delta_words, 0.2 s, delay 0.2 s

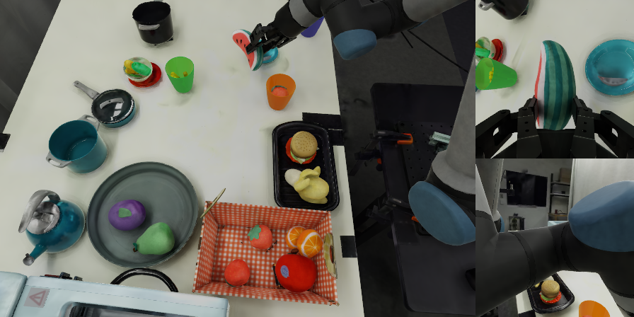R 60 643 663, -58 81 10, 76 49 43, 40. Camera 750, 1 89 46, 100 -1 0

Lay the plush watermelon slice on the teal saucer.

R right 41 down 24 away 65 tipnear 7 cw 17 tipleft 2 close 40
